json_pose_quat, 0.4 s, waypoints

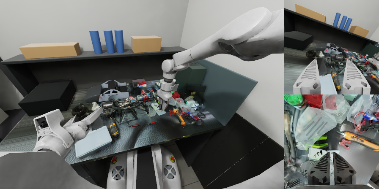R 329 -136 22, -1 5 -100, -85 -53 -2, 12. L 115 269 203, 94 3 -34, 14 -94 30, 119. Base. Camera -234 25 565, 81 -2 -59, -2 -100 1
{"right": {"position": [0.329, -0.136, 0.022], "rotation": [0.018, -0.875, 0.484, 0.016], "gripper": 0.012}, "left": {"position": [0.115, 0.269, 0.203], "rotation": [0.085, 0.805, 0.144, 0.569], "gripper": 0.119}, "base": [0.000, 0.000, 0.000]}

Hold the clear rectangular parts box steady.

{"right": {"position": [0.329, -0.137, 0.026], "rotation": [0.014, -0.875, 0.484, 0.017], "gripper": 0.013}, "left": {"position": [0.116, 0.269, 0.203]}}
